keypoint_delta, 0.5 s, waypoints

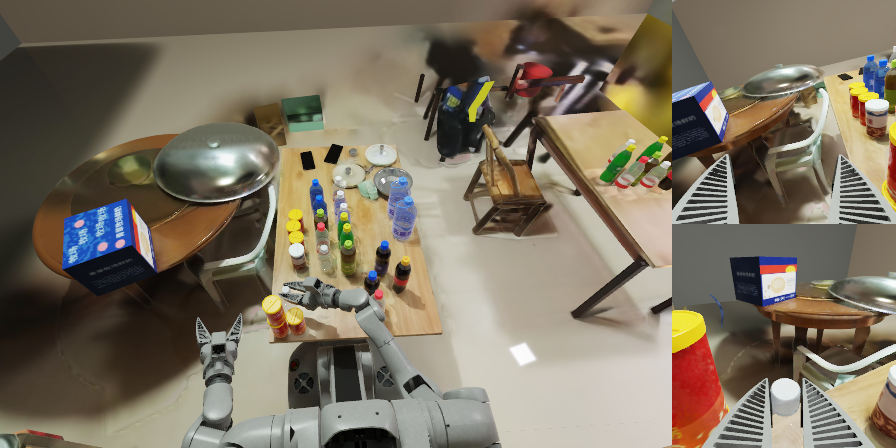R -227 1139 587, -85 39 34, 37 0 93, 35. L -409 1031 428, -29 36 88, 94 27 20, 118. Camera 1301, -2 78 62, 100 3 0

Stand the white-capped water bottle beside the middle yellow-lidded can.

R571500485505500519505500505 L500500500
